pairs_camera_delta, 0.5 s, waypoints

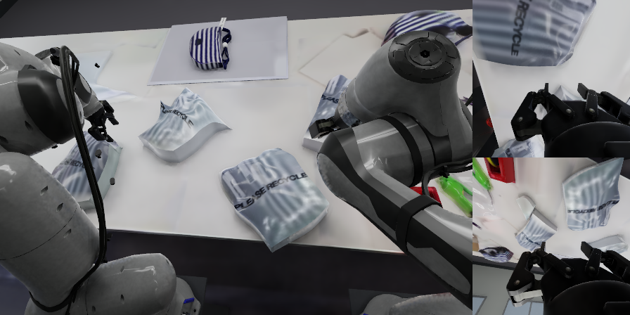R 242 -67 615, 11 13 99, -96 26 8, 88. L -466 -96 976, 16 51 85, 1 -86 51, 76. Camera 838, -13 -52 -84

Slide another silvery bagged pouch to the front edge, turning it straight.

R: position x=-154 y=-6 z=+111 rotation rx=-6.7 ry=-4.8 rz=-8.1 | L: position x=+26 y=-28 z=+12 rotation rx=+1.4 ry=+6.1 rz=+13.0 grip=-15
